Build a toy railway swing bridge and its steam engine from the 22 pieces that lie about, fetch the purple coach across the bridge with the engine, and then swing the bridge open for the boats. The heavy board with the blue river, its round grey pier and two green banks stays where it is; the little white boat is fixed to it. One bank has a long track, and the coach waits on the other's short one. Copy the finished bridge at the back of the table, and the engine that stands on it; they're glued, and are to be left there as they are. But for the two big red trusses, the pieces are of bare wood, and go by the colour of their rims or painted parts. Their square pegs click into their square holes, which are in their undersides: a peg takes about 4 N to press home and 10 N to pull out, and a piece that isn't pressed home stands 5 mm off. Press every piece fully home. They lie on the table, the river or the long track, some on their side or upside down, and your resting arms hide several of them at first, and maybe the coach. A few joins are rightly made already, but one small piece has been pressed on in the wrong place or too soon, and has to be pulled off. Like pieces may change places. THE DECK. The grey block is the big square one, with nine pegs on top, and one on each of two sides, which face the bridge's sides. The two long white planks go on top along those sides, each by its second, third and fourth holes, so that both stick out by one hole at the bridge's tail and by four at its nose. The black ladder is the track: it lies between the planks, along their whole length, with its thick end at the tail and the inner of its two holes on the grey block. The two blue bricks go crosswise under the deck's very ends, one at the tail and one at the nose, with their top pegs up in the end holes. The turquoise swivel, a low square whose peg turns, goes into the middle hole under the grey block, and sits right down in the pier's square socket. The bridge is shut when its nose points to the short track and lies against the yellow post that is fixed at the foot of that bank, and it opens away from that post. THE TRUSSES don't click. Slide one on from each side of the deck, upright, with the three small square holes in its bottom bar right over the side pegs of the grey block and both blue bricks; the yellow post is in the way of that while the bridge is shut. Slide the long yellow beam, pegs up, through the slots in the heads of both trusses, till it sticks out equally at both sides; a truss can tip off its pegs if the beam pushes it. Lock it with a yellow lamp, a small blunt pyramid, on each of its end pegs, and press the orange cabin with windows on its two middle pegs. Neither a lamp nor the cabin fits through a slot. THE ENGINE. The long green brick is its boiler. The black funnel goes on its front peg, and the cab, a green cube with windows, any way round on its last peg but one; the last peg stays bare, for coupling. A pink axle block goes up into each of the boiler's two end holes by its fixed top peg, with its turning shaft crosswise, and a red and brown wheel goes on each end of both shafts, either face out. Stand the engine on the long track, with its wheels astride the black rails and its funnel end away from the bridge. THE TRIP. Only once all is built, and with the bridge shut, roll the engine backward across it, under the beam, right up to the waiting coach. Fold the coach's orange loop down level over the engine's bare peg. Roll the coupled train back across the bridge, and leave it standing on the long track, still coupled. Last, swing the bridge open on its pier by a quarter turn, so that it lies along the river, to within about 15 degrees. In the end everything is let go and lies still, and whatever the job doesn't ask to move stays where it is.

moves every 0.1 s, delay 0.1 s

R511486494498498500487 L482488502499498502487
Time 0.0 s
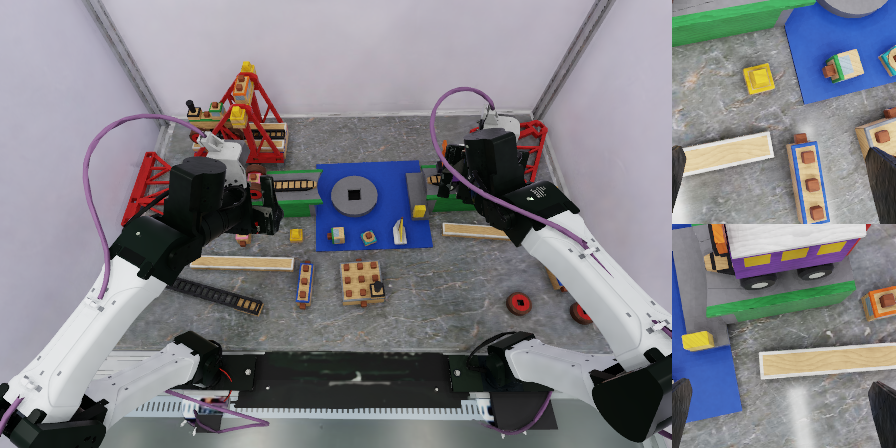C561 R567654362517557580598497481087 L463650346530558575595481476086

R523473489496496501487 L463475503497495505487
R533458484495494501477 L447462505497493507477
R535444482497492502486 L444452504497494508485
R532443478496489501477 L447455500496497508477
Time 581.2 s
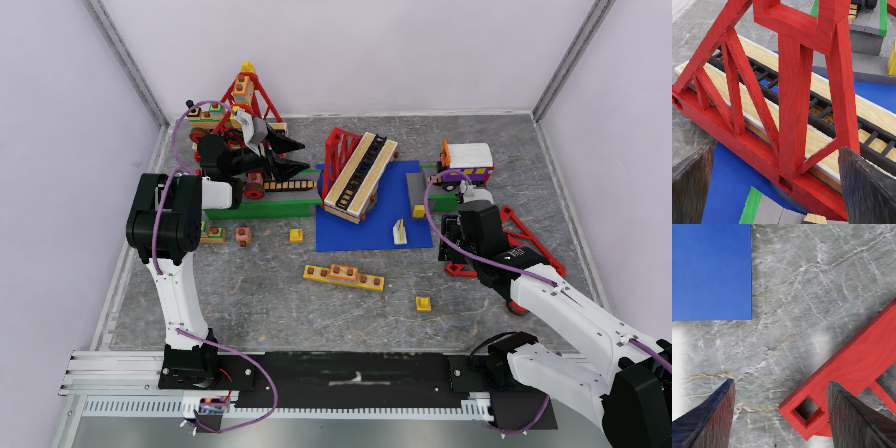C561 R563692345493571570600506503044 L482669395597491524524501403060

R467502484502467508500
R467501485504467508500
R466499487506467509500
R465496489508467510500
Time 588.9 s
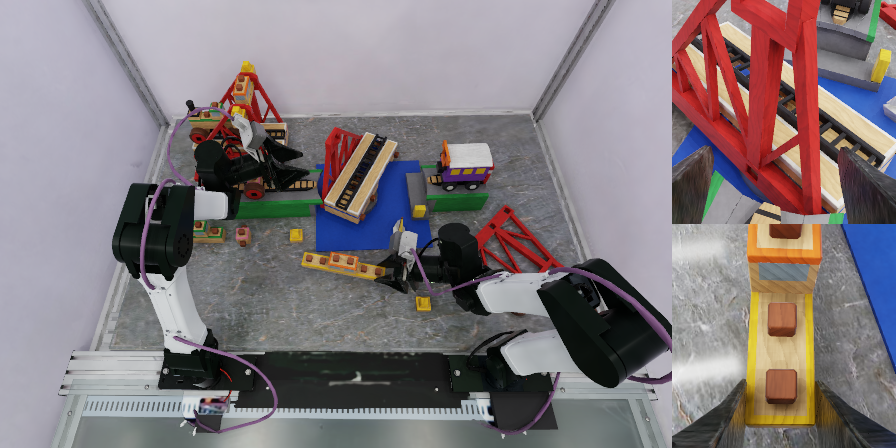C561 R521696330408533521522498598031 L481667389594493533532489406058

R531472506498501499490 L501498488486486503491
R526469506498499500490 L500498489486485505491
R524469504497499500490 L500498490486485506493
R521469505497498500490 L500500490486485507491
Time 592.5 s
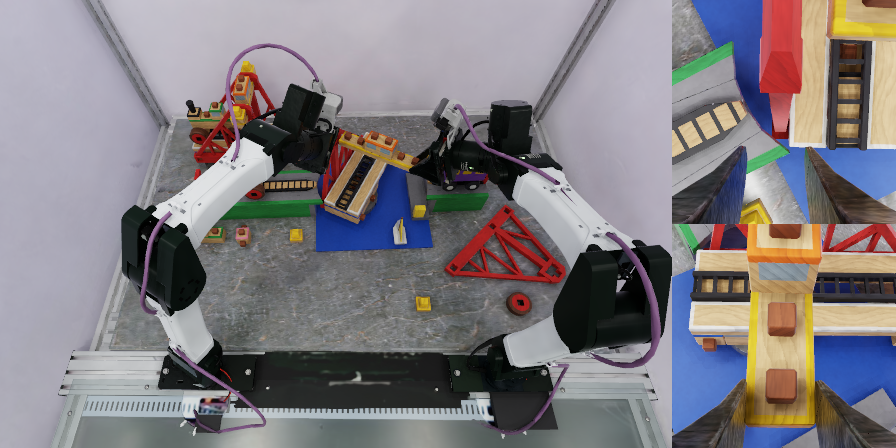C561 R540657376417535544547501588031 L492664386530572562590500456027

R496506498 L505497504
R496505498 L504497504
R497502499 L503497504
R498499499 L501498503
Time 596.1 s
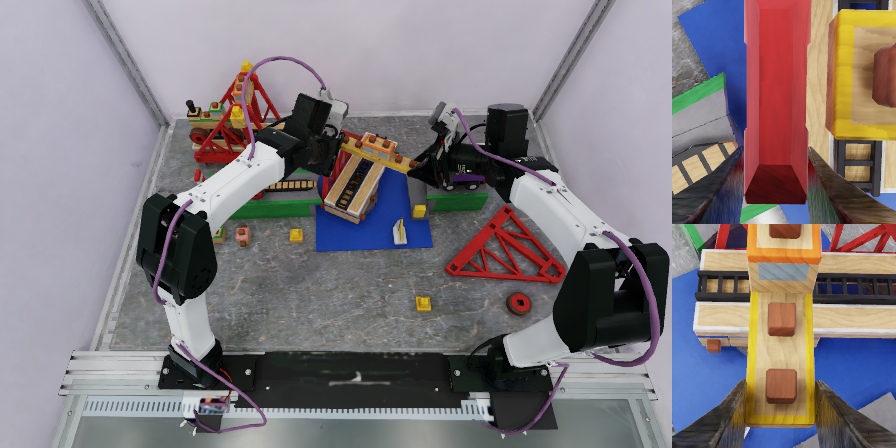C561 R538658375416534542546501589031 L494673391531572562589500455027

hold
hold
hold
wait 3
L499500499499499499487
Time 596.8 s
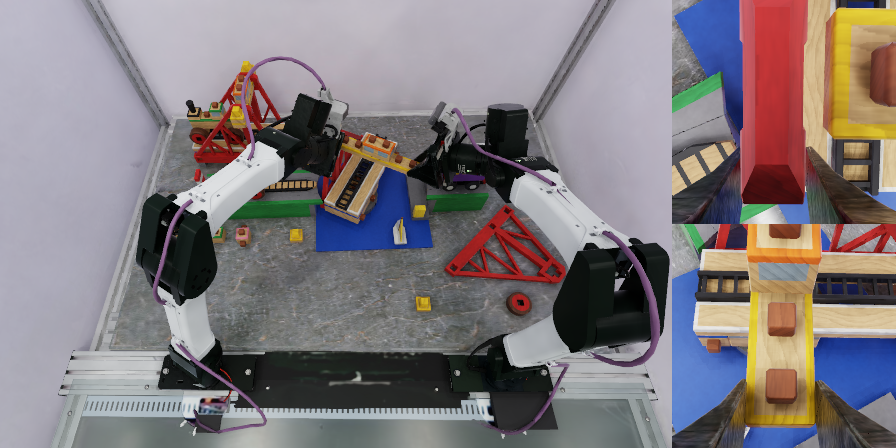C561 R538658375416534542546501589031 L495673391532572562589500454027

L499500499499499498487
L499500499499500498491
hold
L500497501
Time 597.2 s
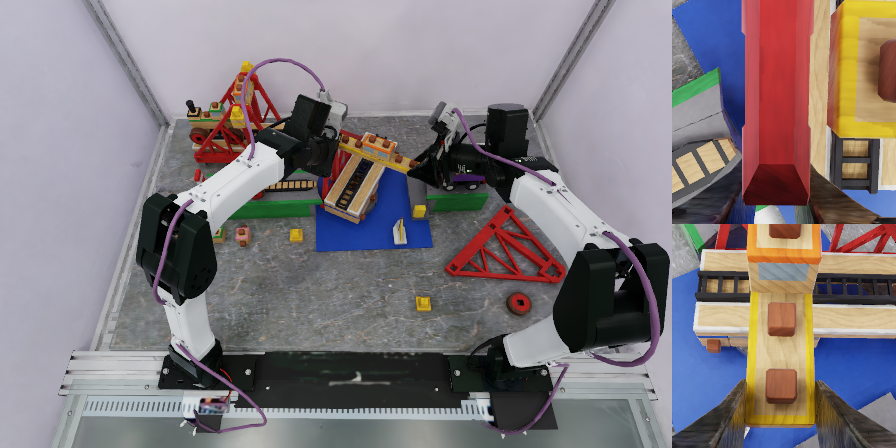C561 R538658375416534543546501589031 L494674390532573561589499455015

L501496501
L501496500
L501496501
L500497501
L500496501
L500497501
L500497501
L500497501
L500497501
L500497501
L500497501
L501497500
L501497500
L501497500
L501497500
L501497500
L500497500
L500497500
L500498500
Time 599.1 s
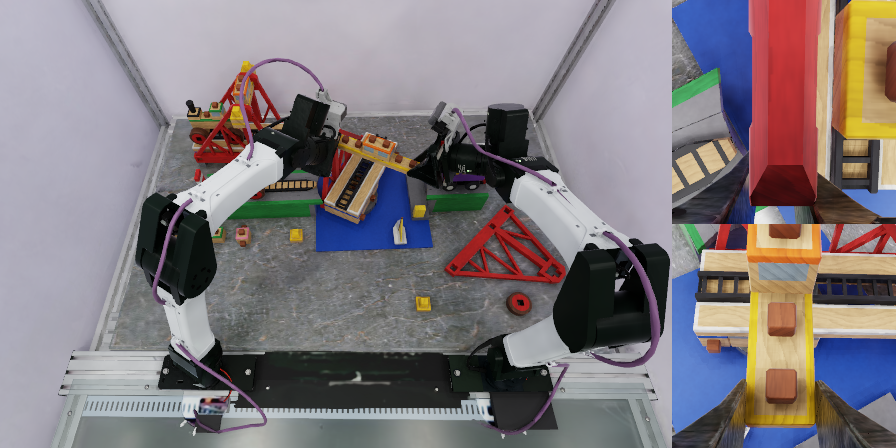C561 R538658375416534543546501589031 L494674390533572561589498455015

hold
hold
hold
hold
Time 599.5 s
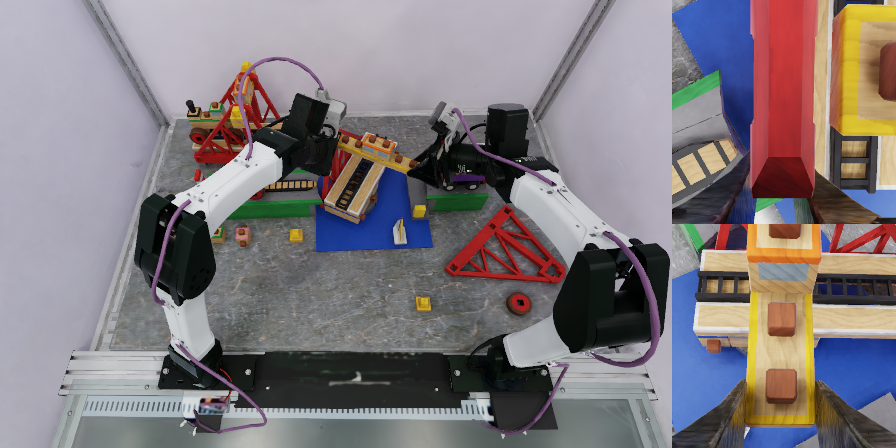C561 R538658375416534543546501589031 L494673390533572561589498455015

hold
R499501501500499499490
R498503501499498499490
R498502501
R499501502
R499500503
R499499504
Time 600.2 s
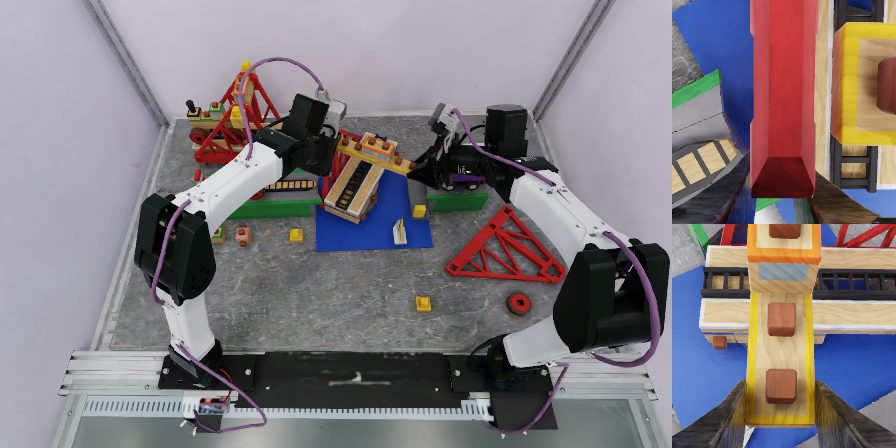C561 R538659374416535542545503589031 L494674390533572561589498455015

R499499504
R499499505
R499499504
R499500503
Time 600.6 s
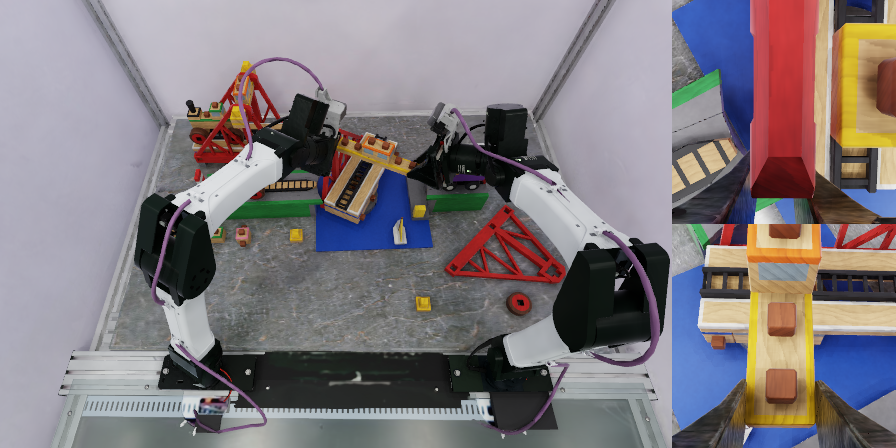C561 R538659375416535541545502589031 L494674390533572561589498455015

hold
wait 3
R498500501
R497500502
R496500503500501500490
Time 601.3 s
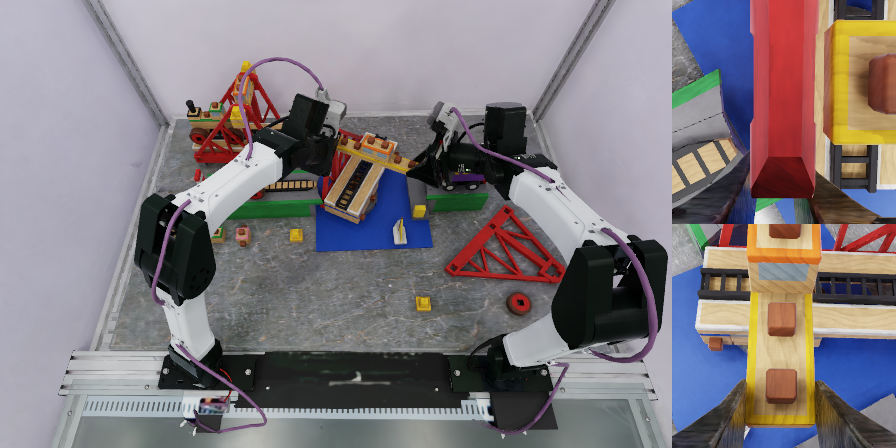C561 R538659375416535541544502590031 L494674390533572561589498455015

R495500503
R496499504
R497498505
R501498507501503501490
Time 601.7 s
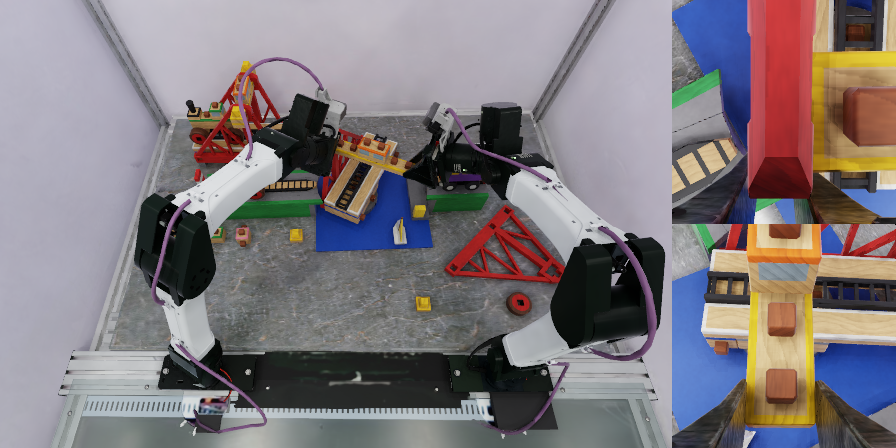C561 R536659375415535539542502591031 L494674390533572561589498455015

R503499508501504501490
R503500507501504500490
R503501506500504500490
R502502505500503500490
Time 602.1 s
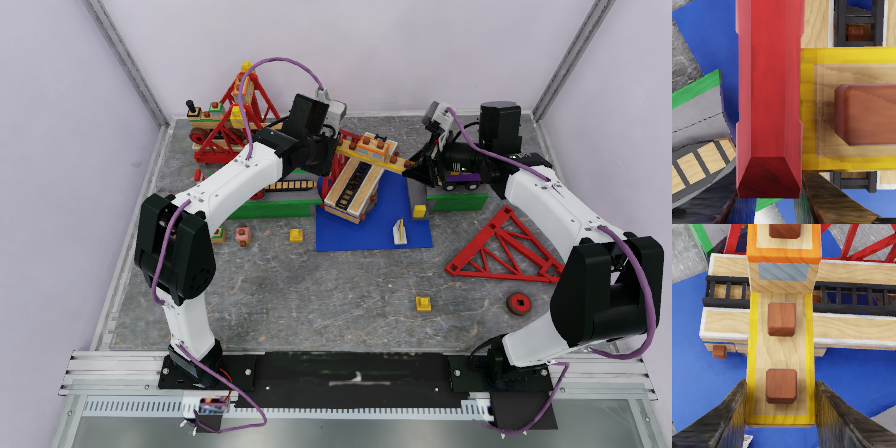C561 R536659376415534539542501591031 L494674390533572561589498455015

R501503504500503500490
R500501503500503500490
R500500502500503500490
R502499503500504500490
R503499505500504500490
R503499505500504500490
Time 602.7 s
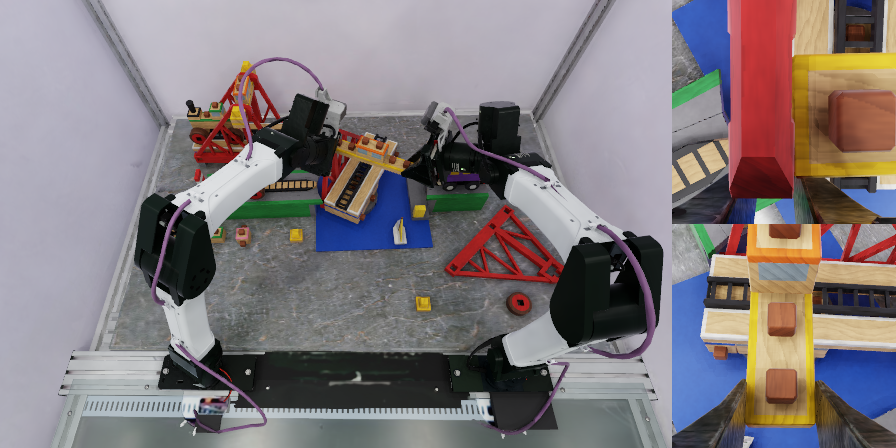C561 R535659376415534539542502591031 L494674390533572561589498455015

R503499506500504500490
R502499506500504500490
R501500506500504500490
R500500506500504500490
R499500506500504500490
R499500506500504500490
R501500506500504500490
R501500506501504499490
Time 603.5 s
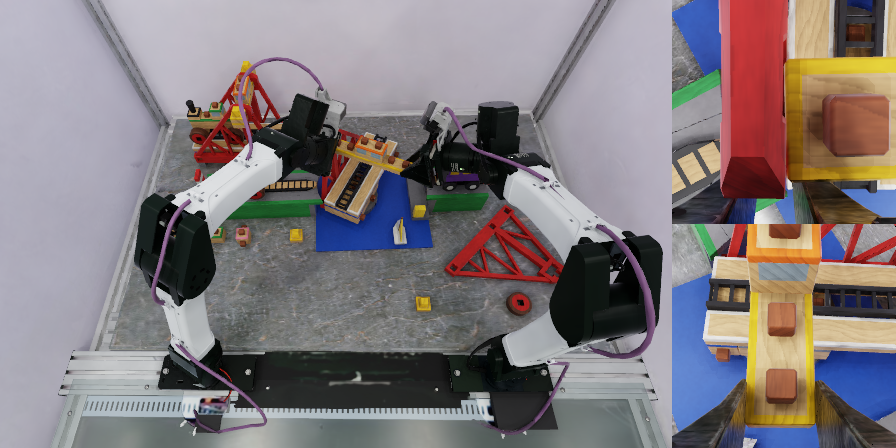C561 R535659375414534539542502591031 L494674390533572561589498455015

R501500506501504499490
R501500506501504499490
R502501506501503500490
R503501506501503500490
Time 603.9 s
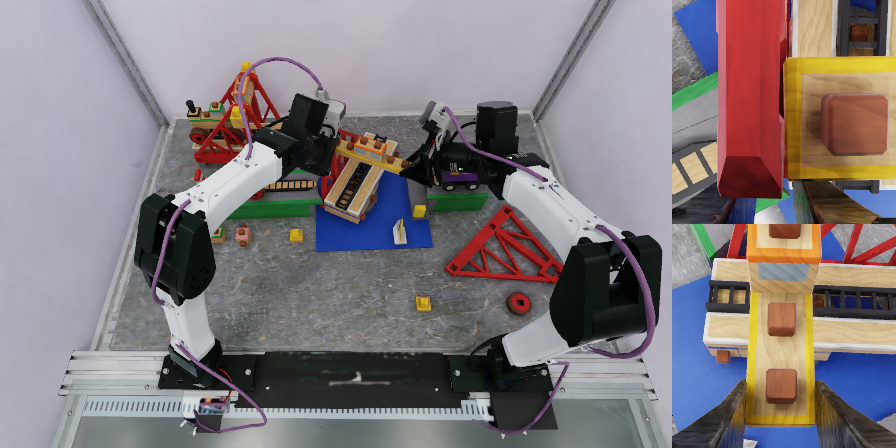C561 R534659376415534539543502590031 L494674391532572561589498455015

R503501505 L502500499
R503501504 L502500499
R502502502 L503500499
R502502501 L502500499
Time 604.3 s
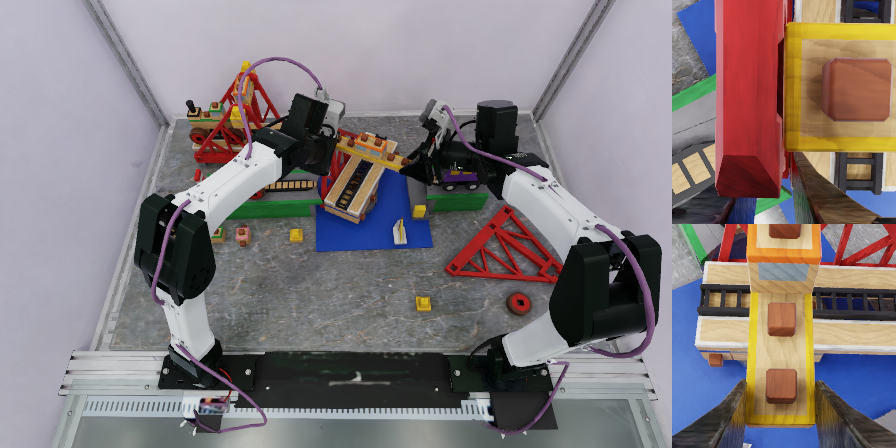C561 R535658377416534542545501589031 L494674391532572562589498455015

R501503498
R501503498
R500503497
R500503497
R499503497
R499502497
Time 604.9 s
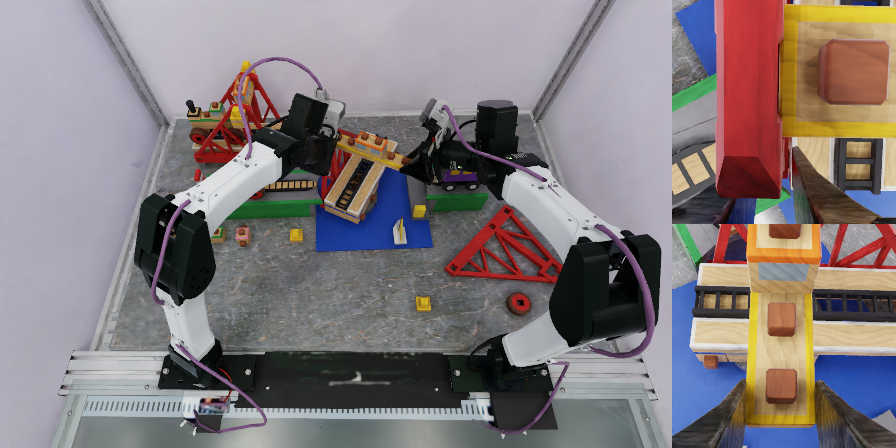C561 R535658378416534542545500589031 L494674391532572562589498455015

R499502497
R500502498
R500502498
R500501498
R499501498
R500501498
R500501498
hold
R501501498
R502501498
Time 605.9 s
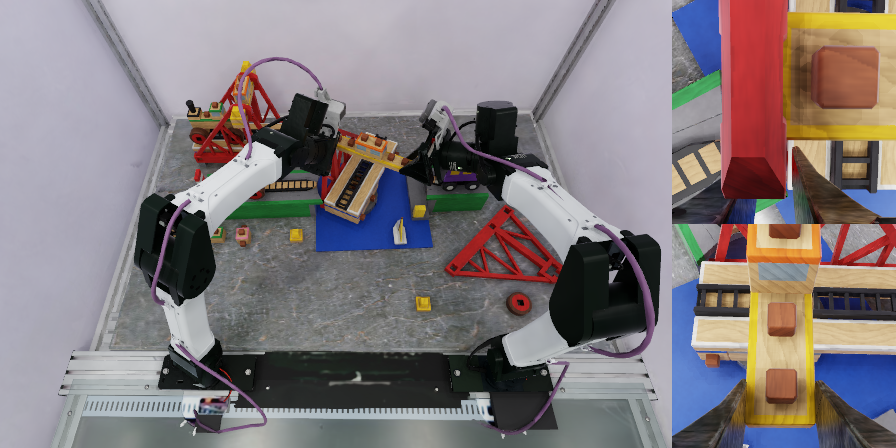C561 R535659377416534542545501589031 L494674390533572561589497454015

R503501498
R505502498
R506502498
R506502498
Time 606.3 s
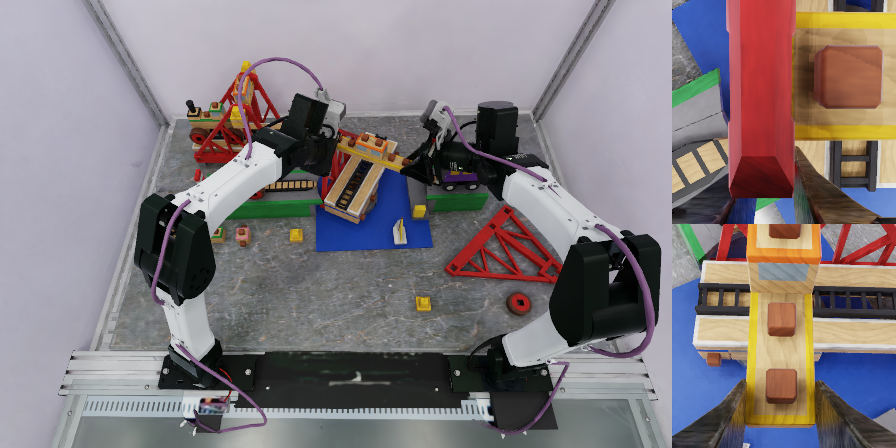C561 R535659377416534541545502589031 L494674390534572561589497454015

R505501498
R504499498
R503498499
R503498499
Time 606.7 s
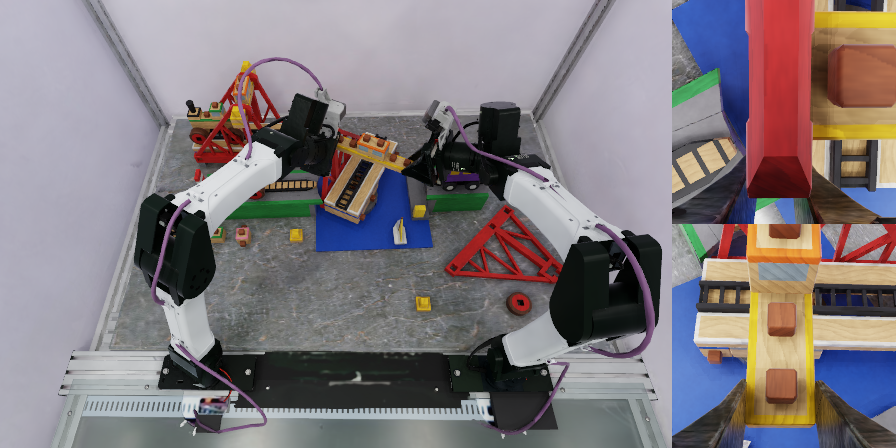C561 R536659377415533541544502590031 L494674390534572561589497454015

R504498501
R505498502
R504500502
R503501502
R501501501
R500501500
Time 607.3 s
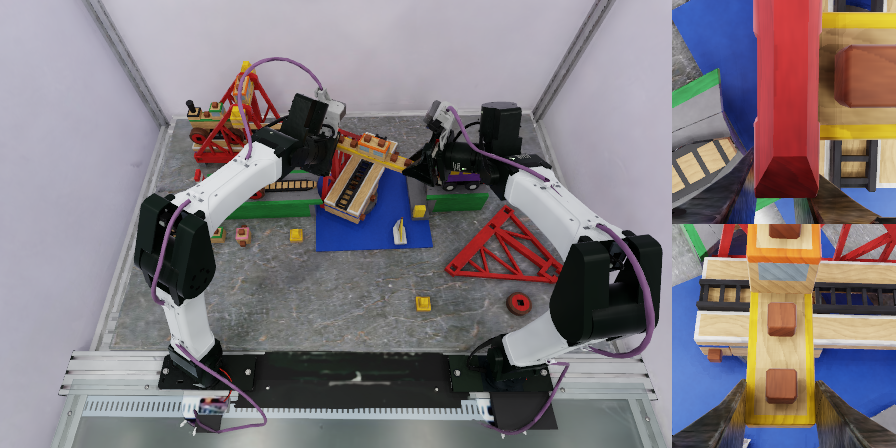C561 R536659377415533541544502590031 L494674390533572561589497454015

R499501499
R499501498
R499501500
R499500501
R498500501
R498499502
R498499502
R498499502
R498499502
R498499502
R499499502
R499499502
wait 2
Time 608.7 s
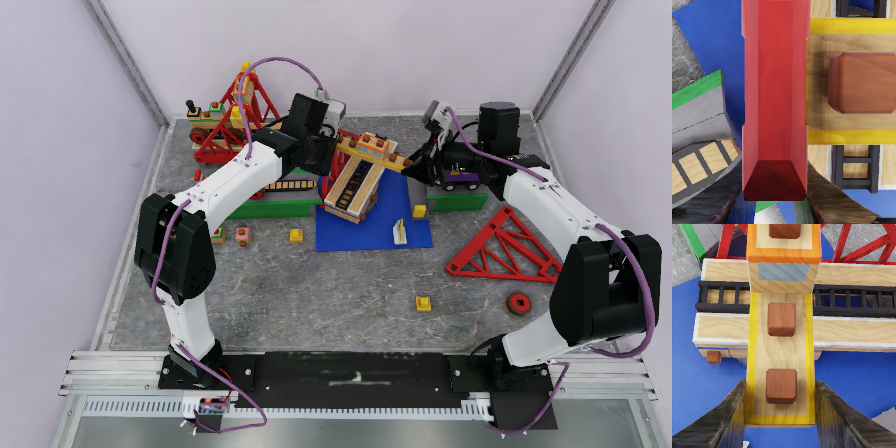C561 R535659377415534541544501590031 L494674391533572561589498455015

hold
R502500501
R502500501
hold
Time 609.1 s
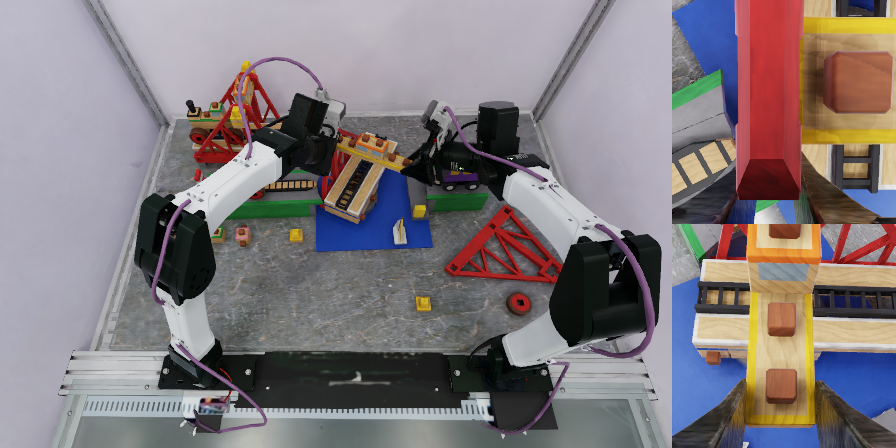C561 R535659377415534541544501590031 L494674391533572561589498455015

hold
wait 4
R503500501
R504500501
R504499500
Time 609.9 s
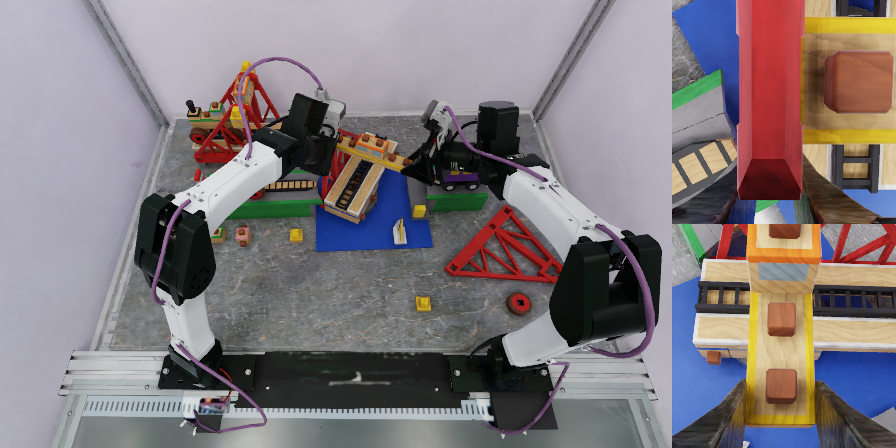C561 R535659377416534541544501590031 L494674391533572561589498455015

R505499500501501501490
R505500500
R505501499
R503502498
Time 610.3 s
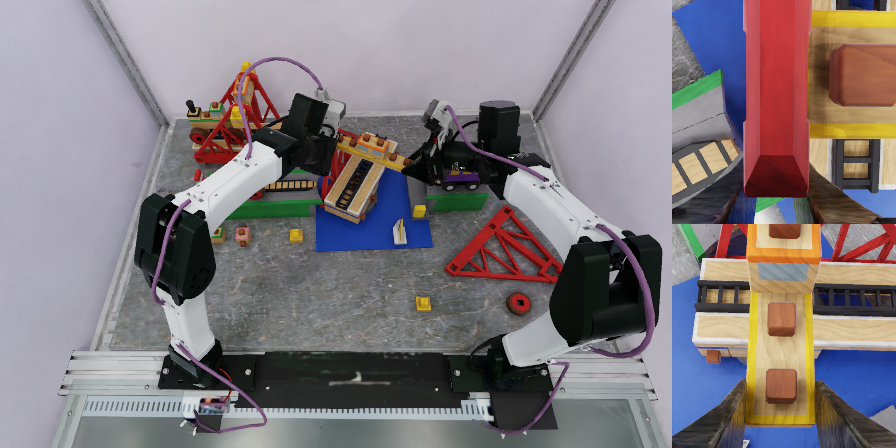C561 R536659377416534541545502589031 L494674391533572561589498455015

R502503498
R501503496
R500503495
R500502495
R500500494
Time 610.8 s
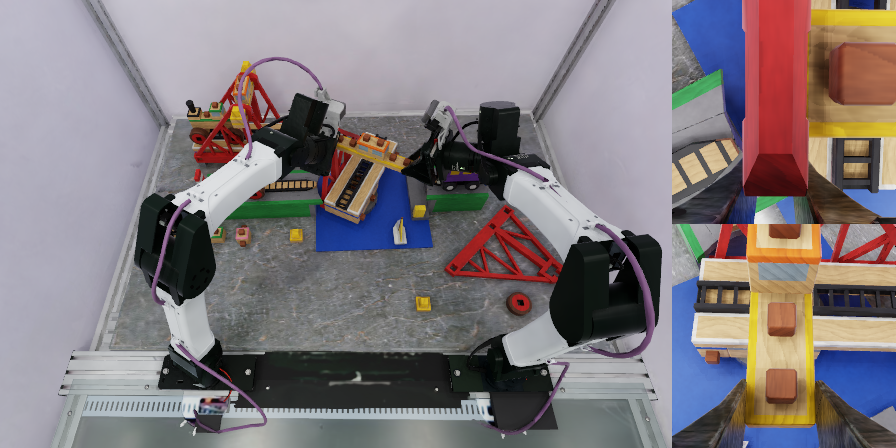C561 R536659377415534542545501590031 L494674391533572561589498455015

R501499495
R503498496
R504498497
R504498498
R503498499
R503498500
R502499500
R501499499
R500499499
R499499499
R498499498
R498500498
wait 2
R499499498
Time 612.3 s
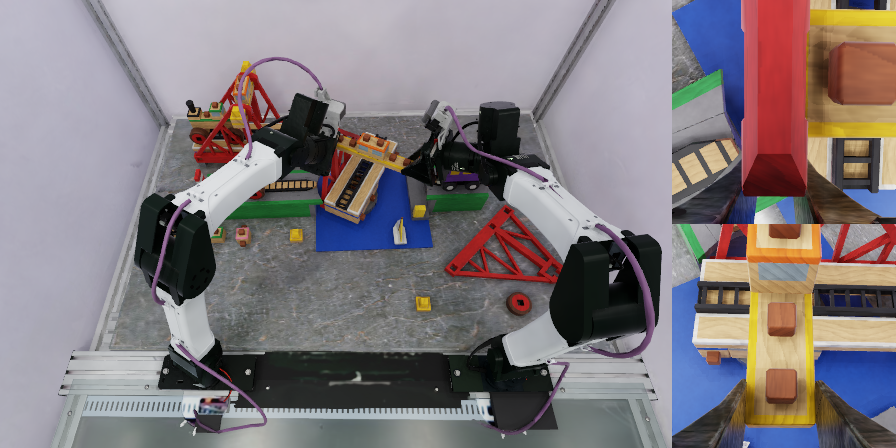C561 R535659377415534542545502589031 L494674391533572561589498455015

hold
hold
hold
hold
hold
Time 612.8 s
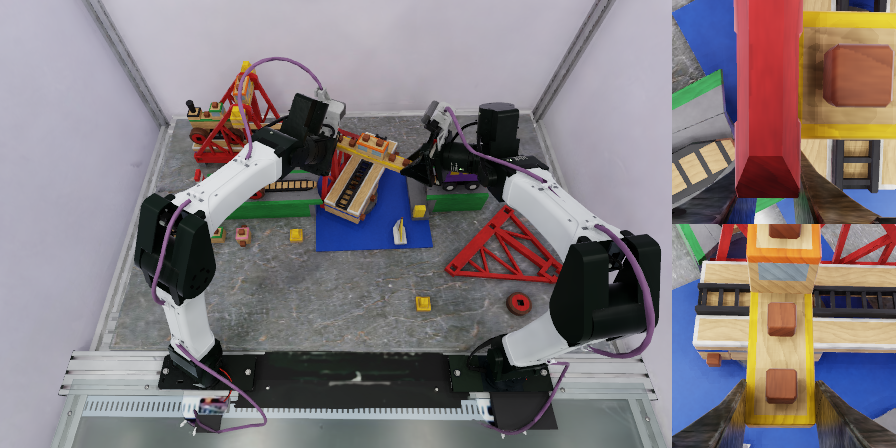C561 R535659377415533542545502589031 L494674391533572561589498455015

hold
hold
hold
hold
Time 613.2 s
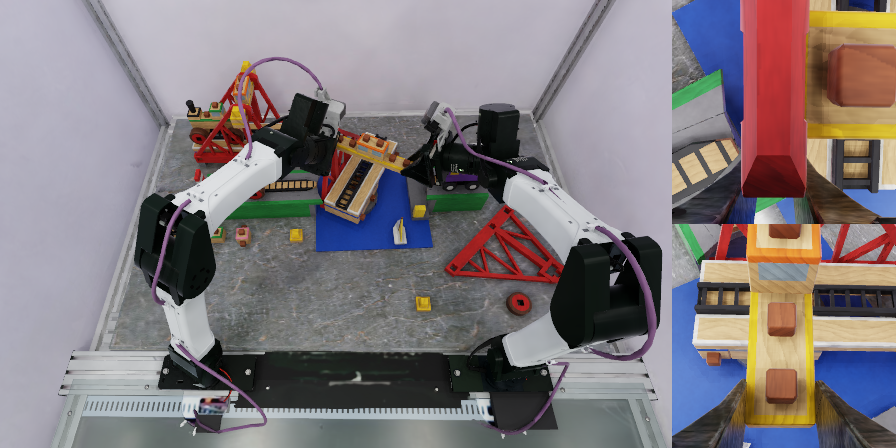C561 R535659377416533543546501589031 L494674391533572561589498455015

R501499499
R502500499
R503500498
R505500498
R505501498
R505501497500499499490
R505499498
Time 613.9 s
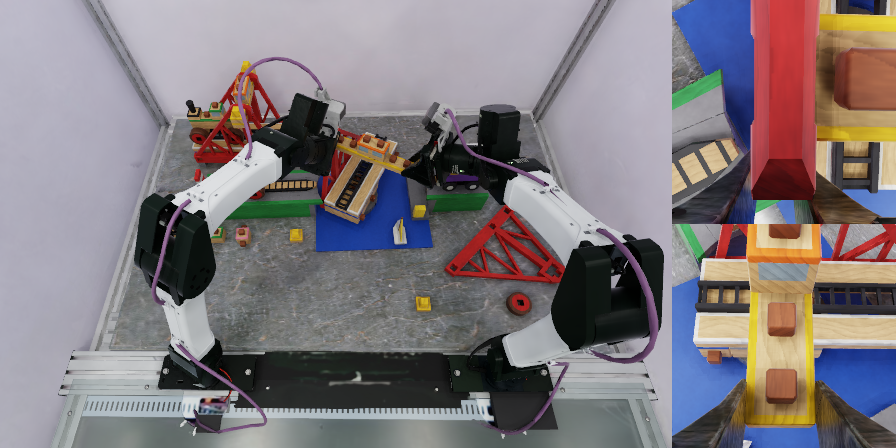C561 R536659376416533543546501589031 L494674391533572561589498455015

R504498499
R504497501
R503494502
R503493505503498500490
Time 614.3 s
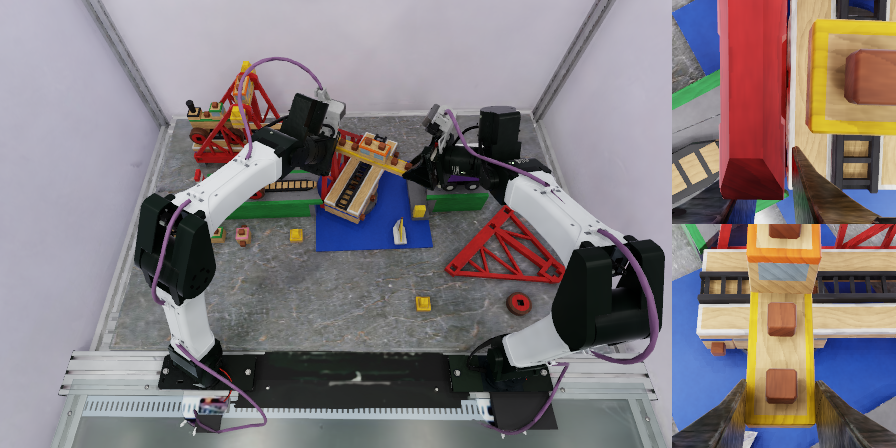C561 R536660375417536543547504588031 L494674391533572561589498455015

R503492507503498501490
R501493506504497501490
R500493506504497501490
R498494505504497501490
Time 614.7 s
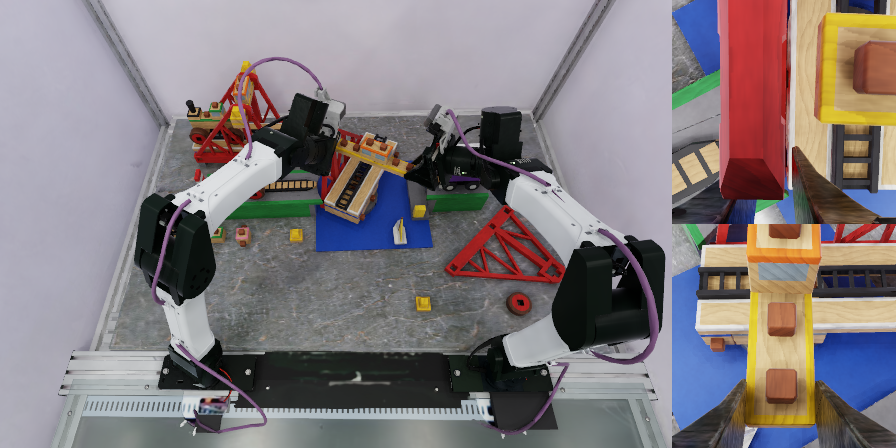C561 R537661375417536543547504588031 L494674391533572561589498455015

R497495504504497501490
R496495503504497501490
R496495502504497501490
R496495502504497501490
R496494501503497501490
R495494502503497501490
R495493503503497501490
R494493504504497501490
R494492504503496501490
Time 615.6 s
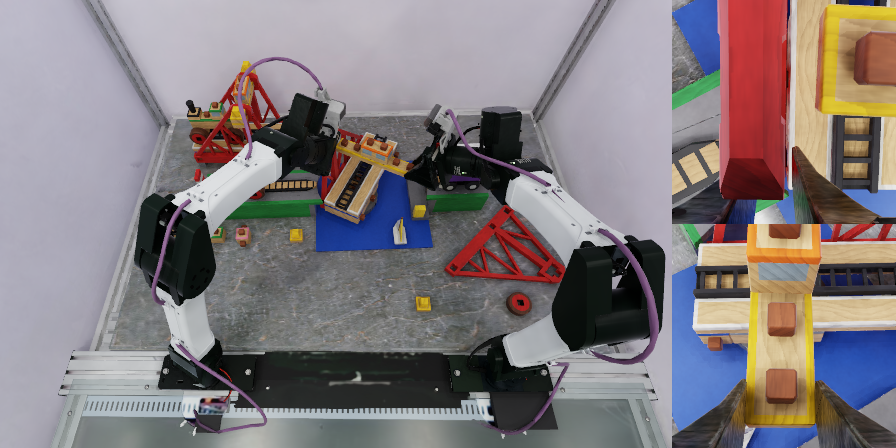C561 R537661376418536544548504588031 L494674391533572561589498455015

R494492504503496501490
R494492504503496502490
R494492504503496502490
R494492505504496502490
R494492504503496502490
R494492504503496502490
R495493503503497501490
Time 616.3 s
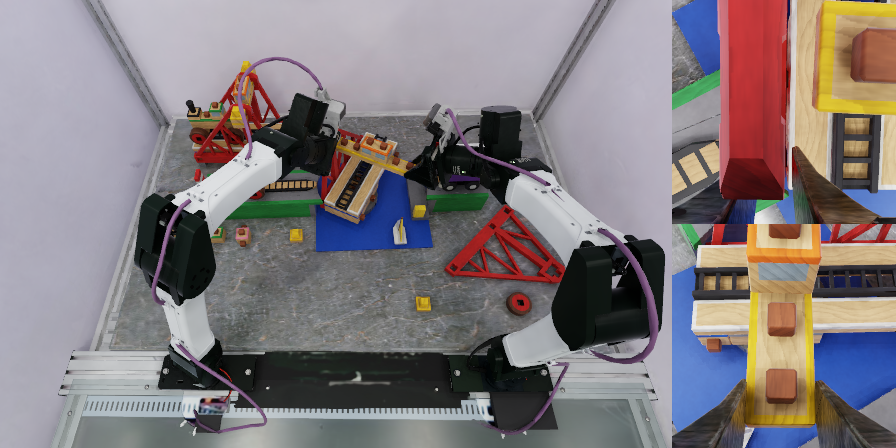C561 R537660376418536544548503588031 L494674391533572561589498455014

R496497501502497501490
R497499500
hold
hold
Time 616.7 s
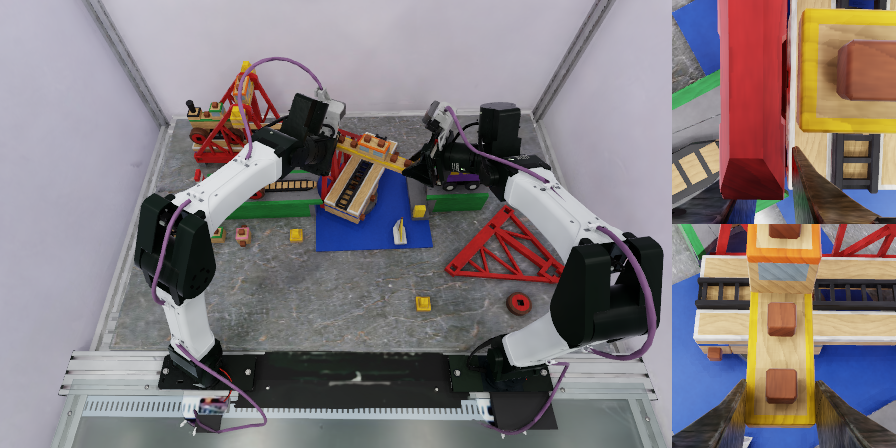C561 R536659377416535542546503589031 L494674391533572561589498455014

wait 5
R502500500
R504500499
R505500498
R505500498
R504499497
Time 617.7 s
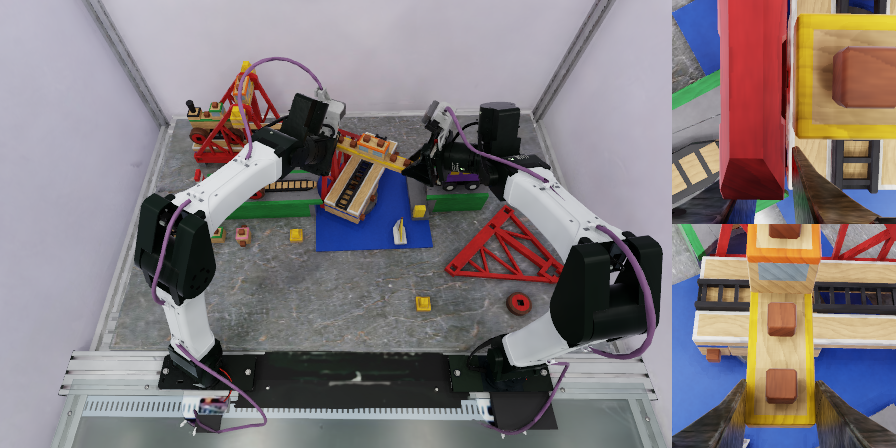C561 R536659377416534542545501589031 L494674391533572561589498455014

R502498497
R501498497
R501498497
R502498498
R503498500
R504498501
R505498502
R505501501
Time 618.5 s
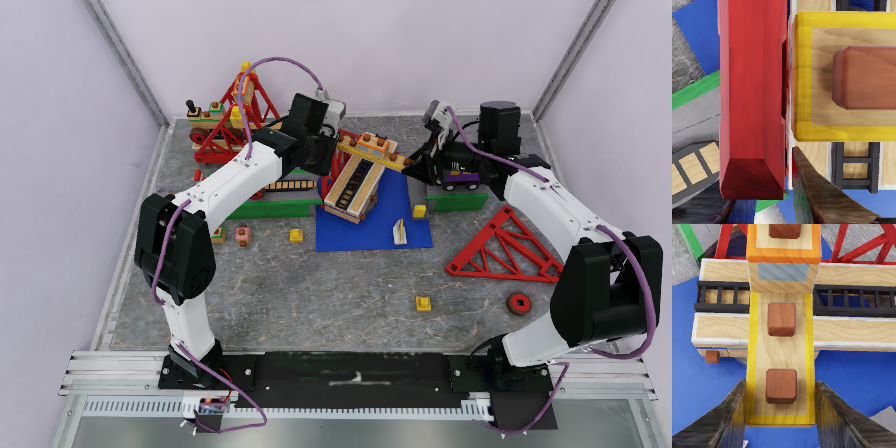C561 R536658377416534542545501590031 L494674391533572561589498455014

R504505499
R502508498
R502509497
R502509497
R501509496
R501509494
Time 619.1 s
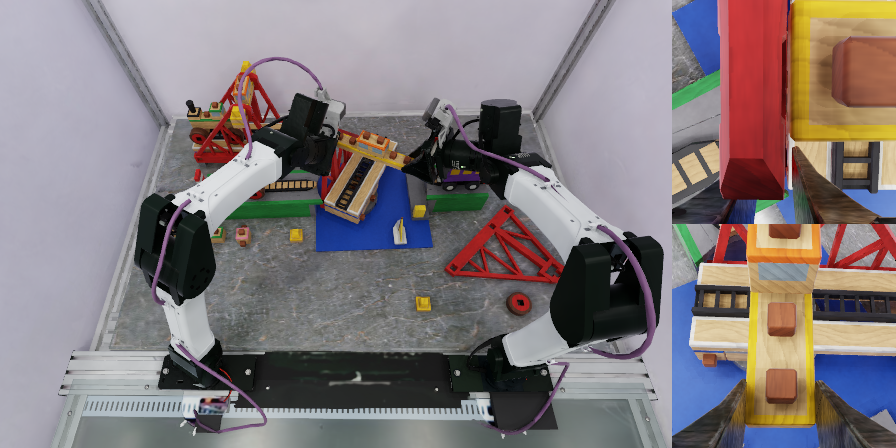C561 R536657377415533542544500590031 L494674391533572561589498455014

R500508493
R501507494497501500490
R502506494497501500490
R502506495497501500490
R502505495497501500490
R501506496497501500490
R501507496497501500490
R500507497497501500490
R499508497497501500490
R499508498497501500490
R499508497497501500490
R500508498497501500490
R500508498497501500490
R500508498497501500490
R500508498497501500490
R500508498497501500490
R500508498497501500490
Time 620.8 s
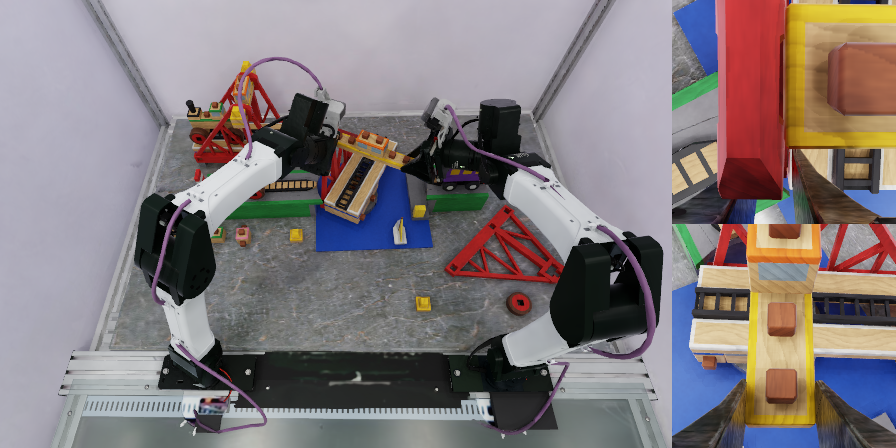C561 R535657378415533542544499590031 L494674391533572561589498455014

R500507497497501500490
R500507497497501499490
R501505498497501499490
R502503500
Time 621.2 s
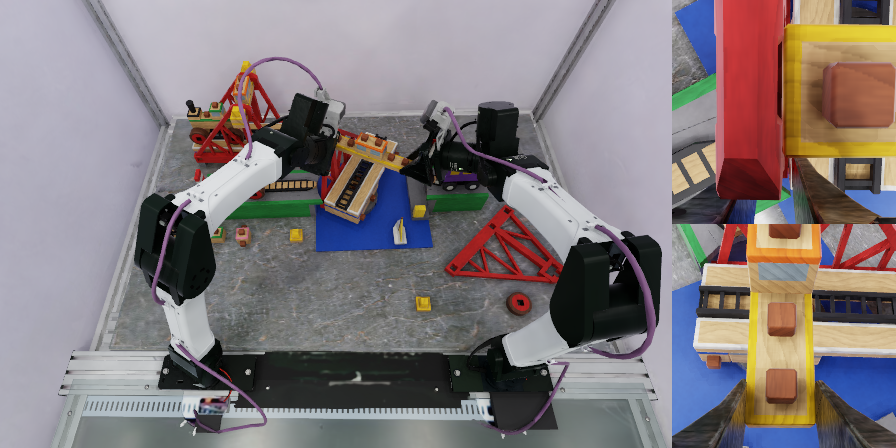C561 R535658377415533541544500590031 L494674391532572561589498455014

R502502500
R502502500
R502501500
hold
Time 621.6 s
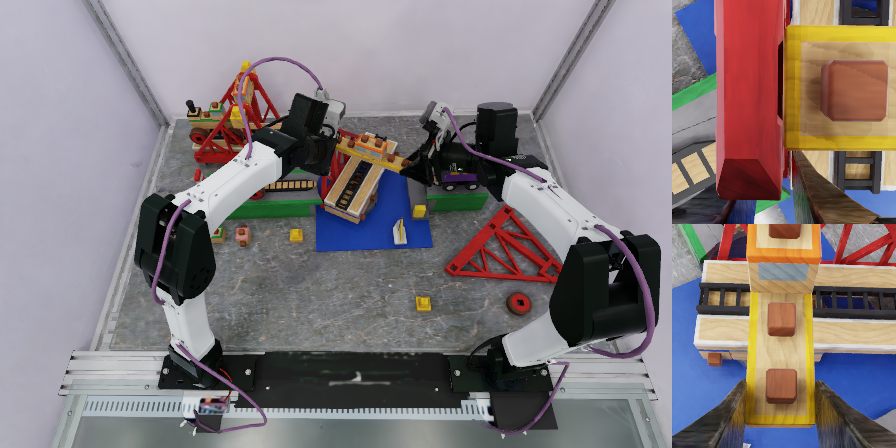C561 R535659377415534541544501590031 L494674391532572561589498455014

hold
R501499501
R501498500
hold
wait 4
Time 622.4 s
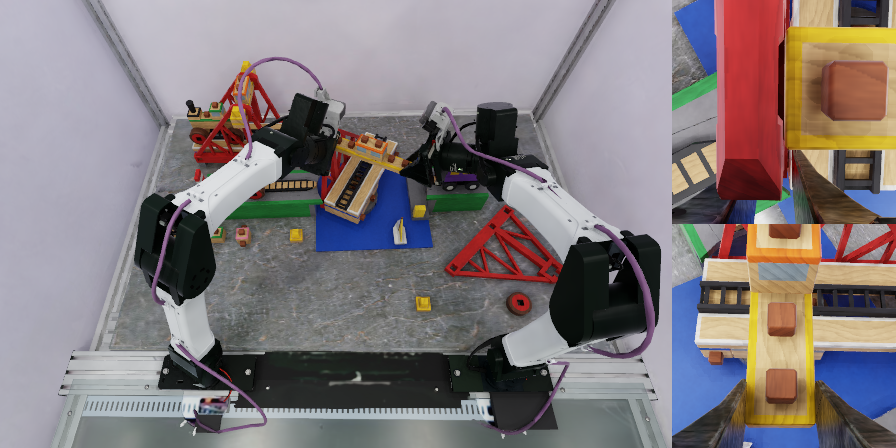C561 R535659377416534541544502590031 L494674391532572561589498455014

hold
R500496502
R500495503503500501490
R500495503503500501490
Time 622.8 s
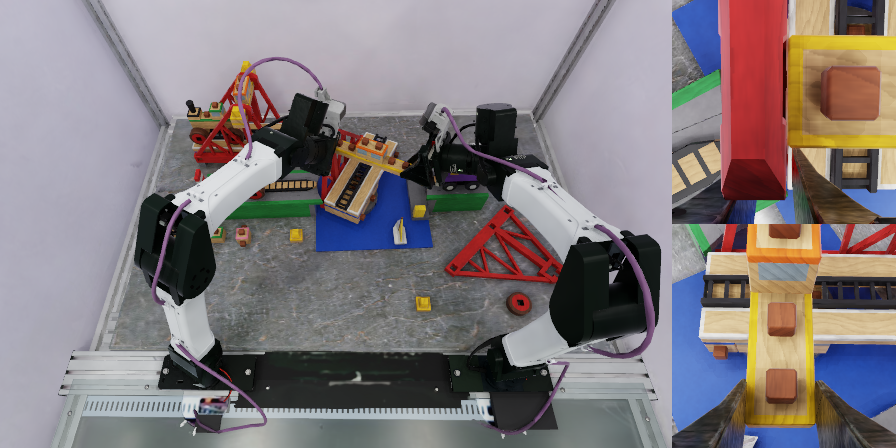C561 R535660376416536541545504589031 L494674391533572561589497455014

R502495502503500501490
R504495501503500501490
R506495500503500501490
R508495499503500501490
R509494497503500501490
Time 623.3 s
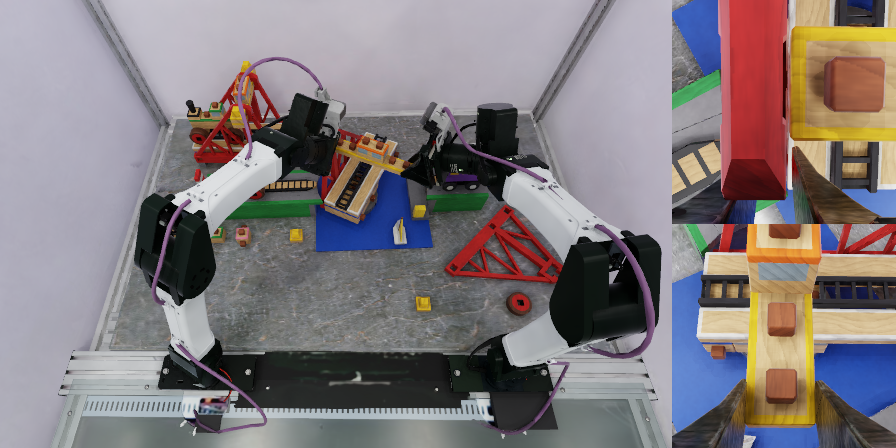C561 R536660376416536542546503589031 L494674391533572561589497455014

R509494495504499501490
R505494493504498501490
R502494492504497501490
R500495491503497501490
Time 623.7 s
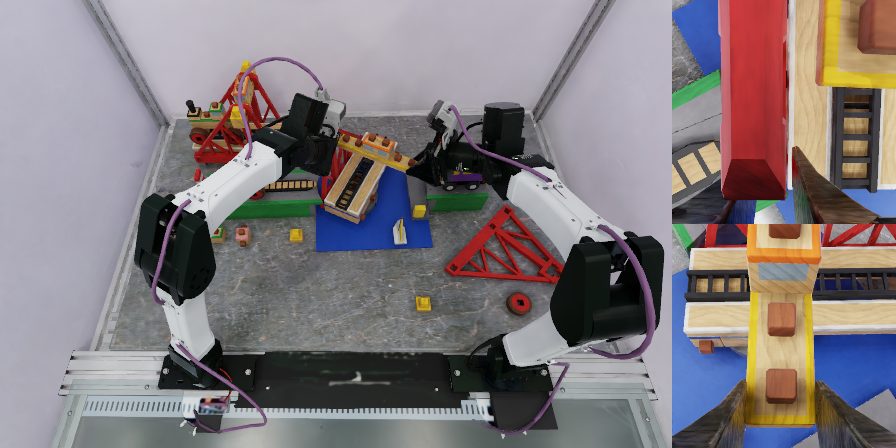C561 R538660378417535544548503588031 L494674391533572561589497455014

R499496491503497501490
R499497491502497501490
R499497491502497501490
R499497493502497501490
